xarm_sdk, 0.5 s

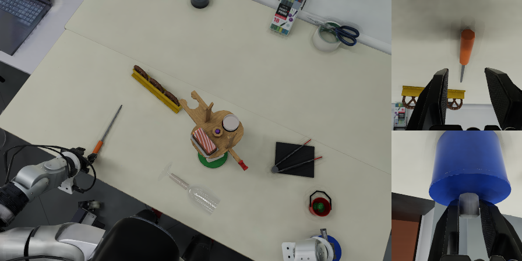R 234 -375 70, 28 -50 -82, 87 49 0, 19. L 177 324 50, 57 5 -82, -8 100 0, 34. Camera 106 -58 940, 29 14 -95, 45 -89 0
right.set_servo_cartesian([233.7, -374.6, 69.9, -180.0, 35.1, 119.1])
right.set_gripper_position(198)
left.set_servo_cartesian([177.3, 324.4, 49.9, 179.8, 34.9, -175.6])
left.set_gripper_position(359)

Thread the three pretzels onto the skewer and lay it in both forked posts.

right.set_servo_cartesian([226.1, -362.0, 99.3, -180.0, 35.2, 119.5])
right.set_gripper_position(376)
left.set_servo_cartesian([201.4, 326.2, 16.5, 179.2, 35.5, -176.4])
left.set_gripper_position(358)
